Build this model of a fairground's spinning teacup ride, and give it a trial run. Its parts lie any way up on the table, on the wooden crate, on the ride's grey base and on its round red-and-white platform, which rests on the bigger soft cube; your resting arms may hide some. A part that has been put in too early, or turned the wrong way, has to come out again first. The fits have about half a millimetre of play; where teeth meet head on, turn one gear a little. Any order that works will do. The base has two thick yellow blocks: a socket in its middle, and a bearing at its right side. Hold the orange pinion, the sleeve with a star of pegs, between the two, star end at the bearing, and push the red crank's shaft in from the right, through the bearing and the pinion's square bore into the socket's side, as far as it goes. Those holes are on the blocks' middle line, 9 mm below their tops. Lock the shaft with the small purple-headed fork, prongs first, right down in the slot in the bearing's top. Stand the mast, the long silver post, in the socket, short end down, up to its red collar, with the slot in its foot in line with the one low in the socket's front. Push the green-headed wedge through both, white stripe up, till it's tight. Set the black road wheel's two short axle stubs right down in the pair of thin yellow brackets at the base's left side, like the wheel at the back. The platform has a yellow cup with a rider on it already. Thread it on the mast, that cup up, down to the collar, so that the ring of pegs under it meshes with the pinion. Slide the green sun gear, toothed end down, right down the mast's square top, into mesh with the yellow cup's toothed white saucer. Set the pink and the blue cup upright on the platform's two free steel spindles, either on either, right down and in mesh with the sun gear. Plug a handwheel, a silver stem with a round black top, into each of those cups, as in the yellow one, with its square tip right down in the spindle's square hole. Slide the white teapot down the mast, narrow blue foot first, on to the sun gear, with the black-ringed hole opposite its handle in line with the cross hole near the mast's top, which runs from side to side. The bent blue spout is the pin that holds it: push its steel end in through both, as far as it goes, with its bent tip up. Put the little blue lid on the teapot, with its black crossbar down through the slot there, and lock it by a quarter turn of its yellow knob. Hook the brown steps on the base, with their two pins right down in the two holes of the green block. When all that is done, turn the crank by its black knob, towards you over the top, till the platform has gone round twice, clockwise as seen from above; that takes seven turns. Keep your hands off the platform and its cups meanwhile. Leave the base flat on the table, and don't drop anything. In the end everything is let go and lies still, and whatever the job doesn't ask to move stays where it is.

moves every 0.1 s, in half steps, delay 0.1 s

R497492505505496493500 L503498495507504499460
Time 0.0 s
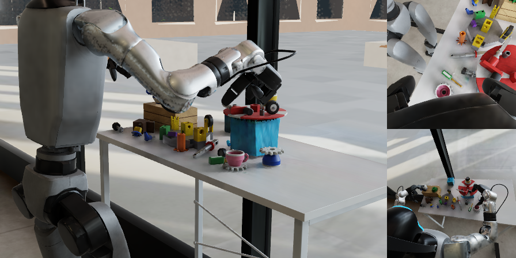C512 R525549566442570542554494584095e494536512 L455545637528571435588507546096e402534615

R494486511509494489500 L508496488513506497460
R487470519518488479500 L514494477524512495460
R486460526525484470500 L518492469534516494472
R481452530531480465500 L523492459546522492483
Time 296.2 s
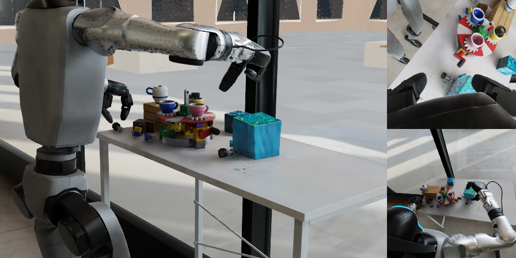C512 R520539573454573550537464586064e499512502 L442577644515598490567497574035e394539608

hold
L503512500
L504522499
L503520500
L504516499
L506514500
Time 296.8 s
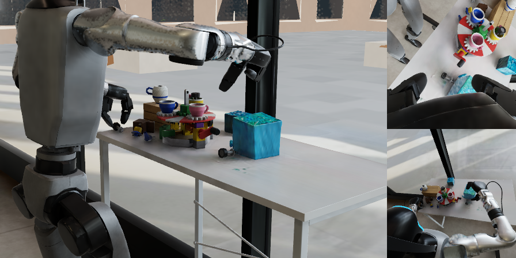C512 R520539573454573550537464586064e499512502 L442580644515598490567497574035e394540607

L507518499
L506512500
L506512500
L507512499
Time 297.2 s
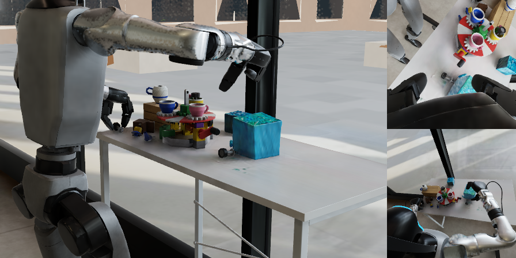C512 R520539573454573550537464586064e499512502 L442582644515598491567497574035e395541607

L506508498
L504504499
L504502499502502499467
L504506499502500499467
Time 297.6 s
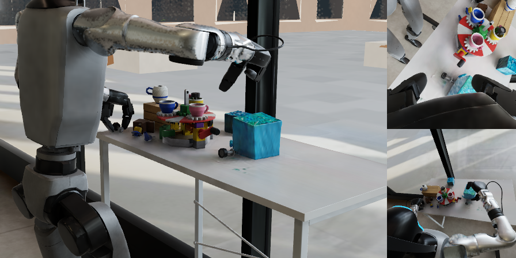C512 R520539573454573550537464586064e499512502 L442584643515598491567497574030e396541607

L504506499500500500477
L502506499500500500494
L502504499
L500504497
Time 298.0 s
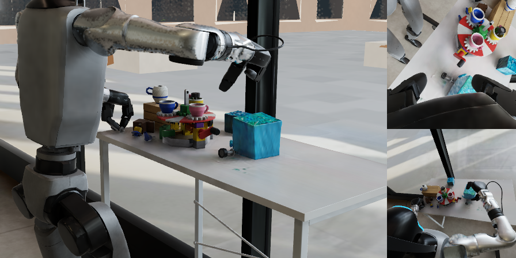C512 R520539573454573550537464586064e499512502 L443584644516598492567495574006e396541607

L500504497
L500504497
L500504497
L500504497
L500504497
L500504497
L500502497
L500502497
L500502497
L502502496
R492500507497498505477 L500488497
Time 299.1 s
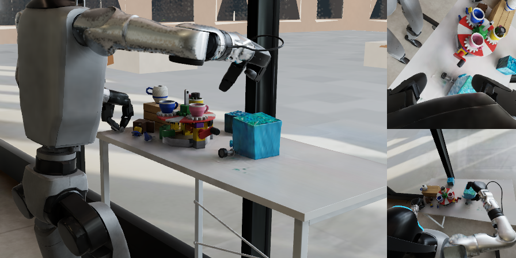C512 R520539573454573550537464586064e499513503 L443584644516598492567495574006e396541607

R485500513492496509477 L502474499
R474502522485492519483 L509458489508512493498
R463508527479488524493 L515444484515520487498
R449510536471482533500 L526438472523534480498
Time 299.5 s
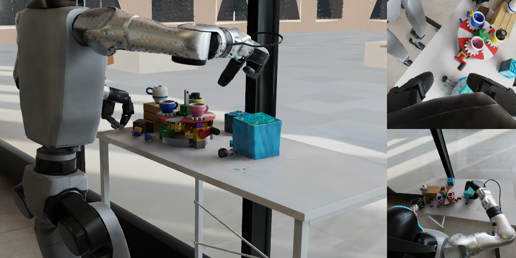C512 R517538577447573543535472589046e501513507 L443581641516598491571495570006e393540606

R445512540466482537500 L536434463527542476498
R437512547460480546500 L546430449532554470498
R434514549456478549500 L551426440535562467498
R434514549456478549500 L554424434538568464498
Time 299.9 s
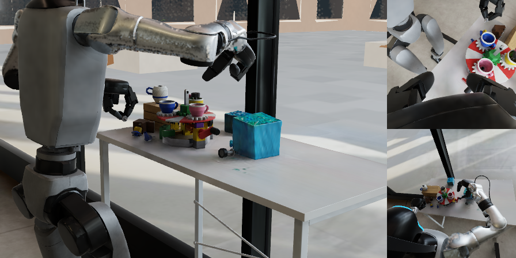C512 R508538584429566524527494596046e503514517 L447573634526597499584478549006e388538606

R436514545456478547500 L556426430536570463498
R445512540459482541500 L556432424535572464498
R448510538462482539500 L553436421535572464498
R455508534468484533500 L551442421535572464498
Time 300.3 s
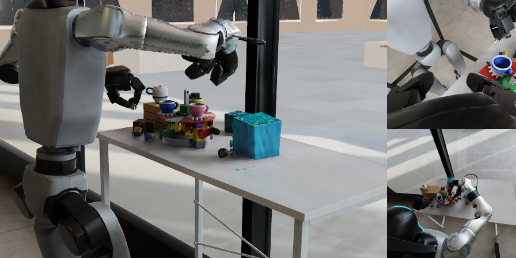C512 R496539593412547499511522597046e503514534 L455564624546589503589454506006e385534607

R461506529473486529500 L549444422535572464498
R470504524479488521500 L546452425535570467498
R475504520482490519500 L543458428533568468498
R485502510489494509500 L540466433530562471498
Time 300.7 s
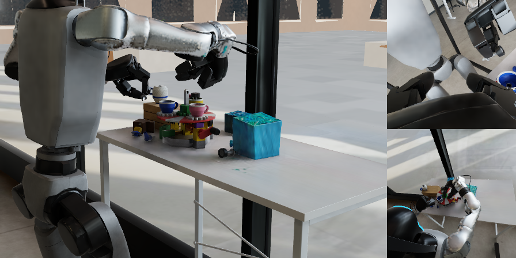C512 R489539599405529485498538592046e500514545 L465555613565576496566440455006e391533611

R493502504494496502500 L537470436527560473498
R496500498 L532476443526552478498
R494500500 L529480448523548477498
R493500501 L526482456520542480498
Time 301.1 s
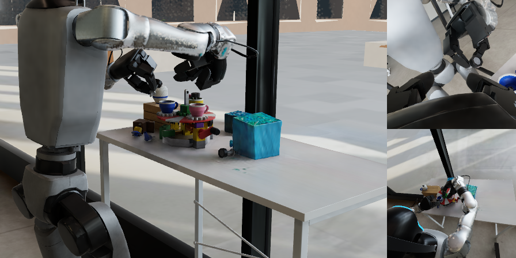C512 R489540599405527485497540592046e499514548 L472551605572568486541442429006e398533614

R493500501 L524484460518538481498
R494500500 L521486469515532484498
R496500501 L517486471512528487498
L511488485506518492498
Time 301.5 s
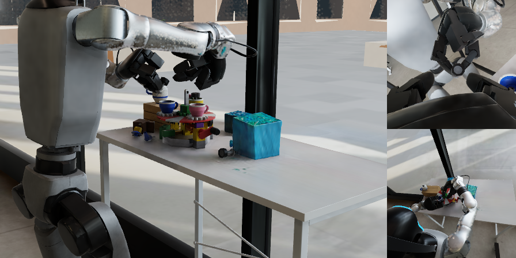C512 R488540599405528484496541591046e498514548 L477549599575562477518448417006e406533616

L505490493500508494498
L501492502
L501488502
L503488503
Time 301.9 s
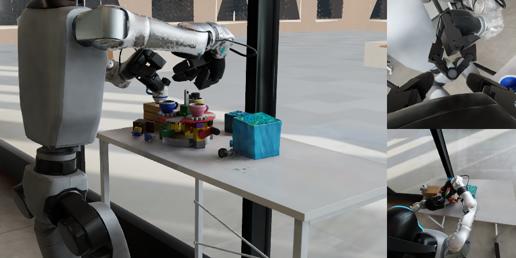C512 R488540599405528483496541591046e498514548 L478549598574562474512449415006e408533616

L503488503
L503490503
L503490503
L503492503
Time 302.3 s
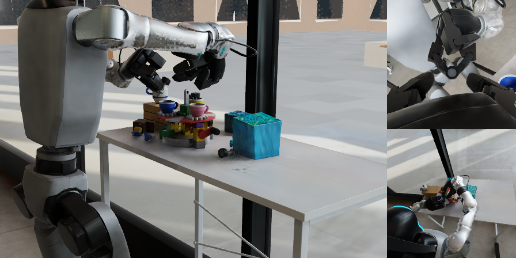C512 R488540599405528483496541591046e498514548 L478549598575561473511449415006e408533616

L501496502
hold
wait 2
R492504497498498501500
R485506495
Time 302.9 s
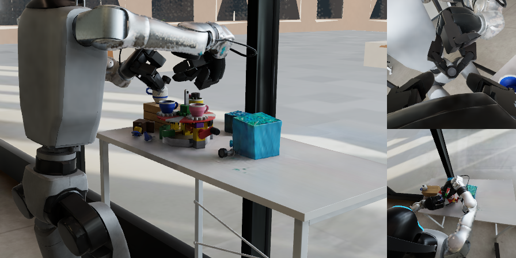C512 R488540599405528483496541591046e498514548 L478548598575560473511448415006e408533616

R478508493496496501500
R479512494
R485510495
R488510495
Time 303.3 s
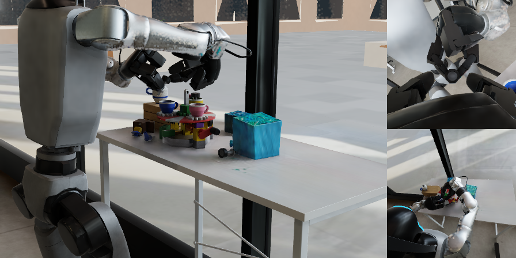C512 R485540598406528480493542591046e499514548 L478548598575560473511448415006e408533616

R488508495497500503500
R485510495
R486510493
R485510495497498503500
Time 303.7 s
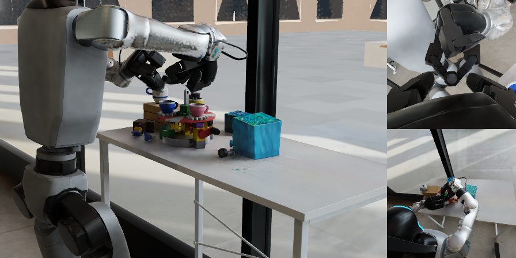C512 R483541598406527480493543590046e499515547 L478548598575560473511448415006e408533616

R492506497
R496504498
R499504498498500501460
R499504498498500501460
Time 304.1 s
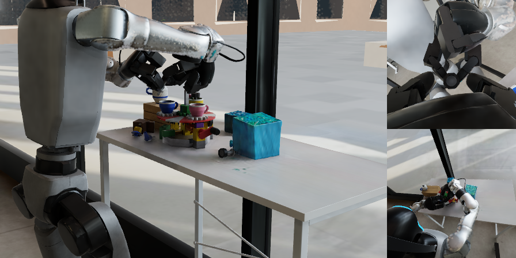C512 R481542597406527479492543590041e499515547 L478548598575560473511448415006e408533616

R499502498498502501466
R500502497500502500483
R500502497500502500483
R502502499500500500483
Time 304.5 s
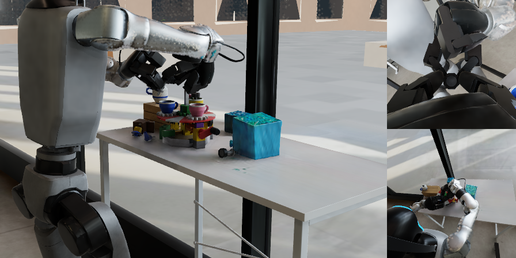C512 R481542597406527479492544590021e499515547 L478548598575560473511448415006e408533616

hold
hold
hold
hold
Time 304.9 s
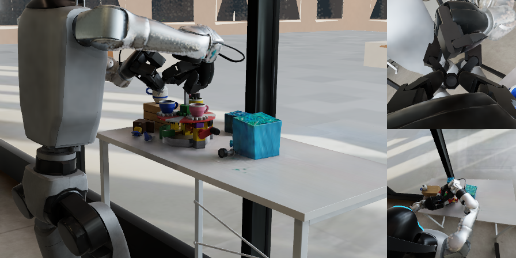C512 R481542597406526479492544590021e499516546 L478548598575560473511448415006e408533616

L501500502500500500520
L500500500500500500520
L500498500500500500514
L500500500501500502510
L500500500501500502508
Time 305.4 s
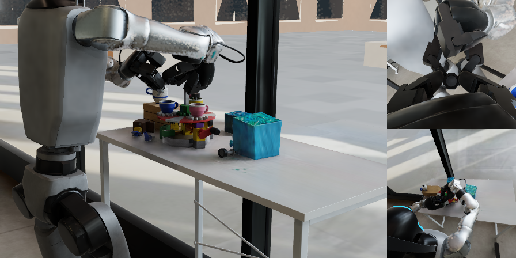C512 R481542597406526479492544590021e499516546 L478548598575560473511448415012e408533616

L499500498500500500507
L499500498500500500506
L499500498500500500505
L500502500500500500505
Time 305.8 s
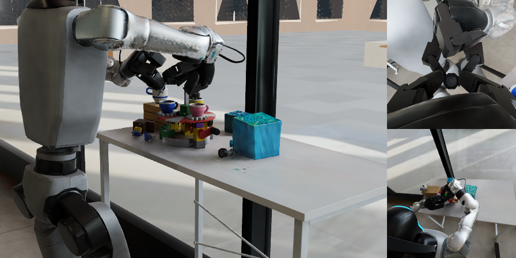C512 R481542597406526479492544590021e499516546 L478548598575560474511449415014e408533616

L500502500500500500505
L500502500500500500505
L500502500500500500505
R504494505503504495490 L490494504500500500505
R512488508508510491490 L480486507500500500505
R522482513513516481490 L470474508498500501505
R529478517519522476490 L465466509496500501505
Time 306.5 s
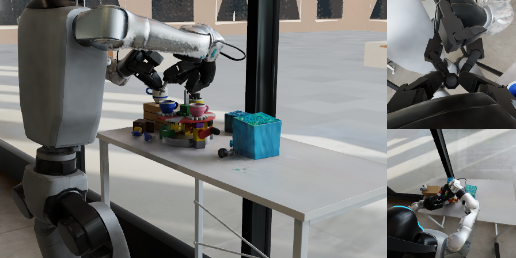C512 R483542598406530483497542591021e500515545 L476547599575561474512449415015e406531617

R535480525524528466490 L473456518487490509505
R542482530528532462490 L481450527478482517505
R546490531528534459490 L487442540466472527505
R548496530528534459490 L487440549458466534505
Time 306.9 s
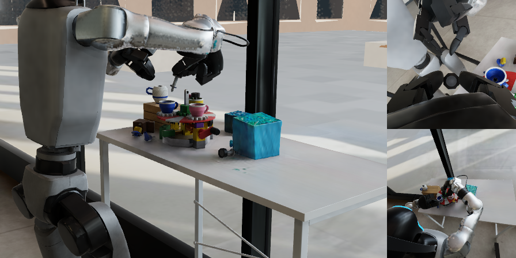C512 R490539602413549503519528594021e501513542 L471540603573564476522444420015e400526618

R545506527528532462490 L483442557451460541505
R542516524525530465490 L483446560446458545505
R535518522522526470490 L484458564445454546500
R534518521519524473490 L484468567445452546500
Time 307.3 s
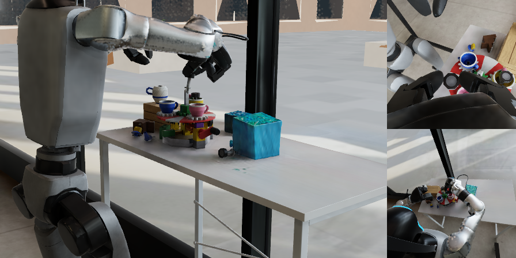C512 R498541607428564526540508591021e502515540 L467531612561575473555436446015e394519620

R524522516514516480490 L486484568446452545500
R518528511512512484490 L486496568448454543500
R508526506508506491490 L487510567451456541500
R504522505503502495490 L487516567455456540500
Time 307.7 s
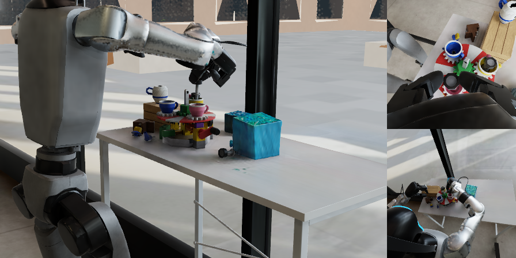C512 R502546609439569538550497587021e501518540 L464529621547580464582445484015e392513620

R500510503 L487526562461460537500
R501506502 L486534560464462534500
R502506499 L486536554468466530500
R502504499 L490536549471470528500
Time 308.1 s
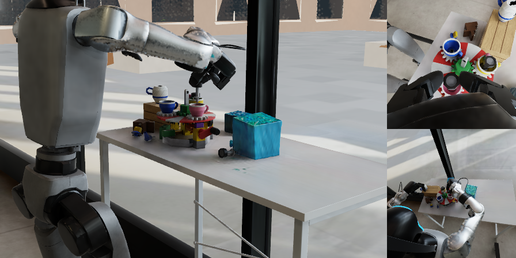C512 R502547610439570539549495587021e501519540 L462532629539580454592464515015e392512620

R500504500 L492522533483480517500
R502504499 L496510520492490509500
L497500508
L498498507
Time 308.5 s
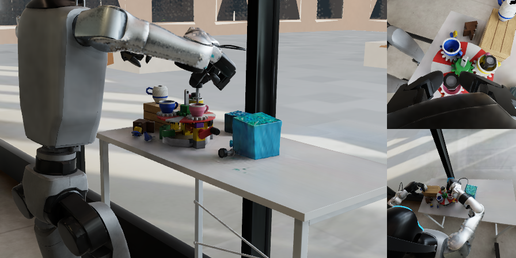C512 R502547610440570539550495587021e501519540 L461536633535579449593475527015e394513620

L498496507
L498496507
L500496506
L501496504
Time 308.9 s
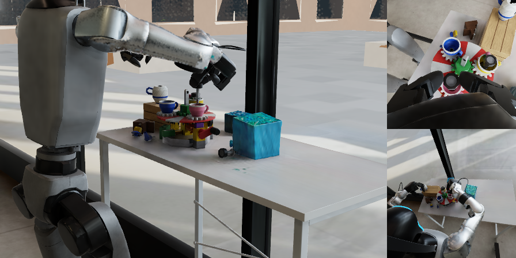C512 R502548610440570539550495587021e501520540 L461536633535579449593476528015e394513620

L500496503
hold
hold
hold
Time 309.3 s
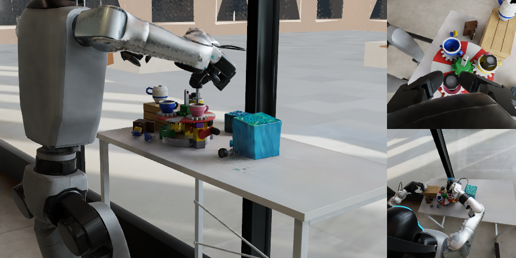C512 R502548610440570539550495587021e501520540 L461535633536579450593475528015e394513621

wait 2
R498506501
R497512503
R497512503
R498514501
R500516500
R498516501
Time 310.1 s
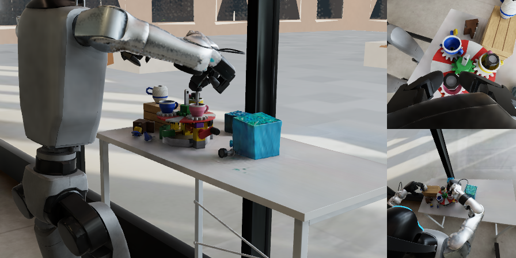C512 R502550609440570539550495587021e501521540 L461535633536579450593475528015e394513621

R500514503
R500514503
R500514503
R500510503
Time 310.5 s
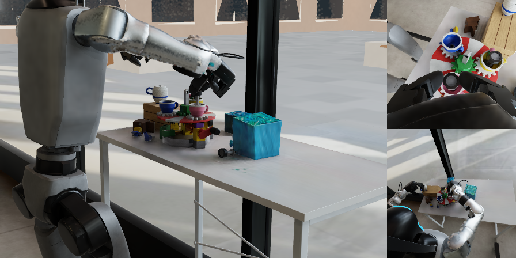C512 R502553610440570539550495587021e500522540 L461535633536579450593475528015e394513621

R500506503
R498506501
R498508501
R498510501
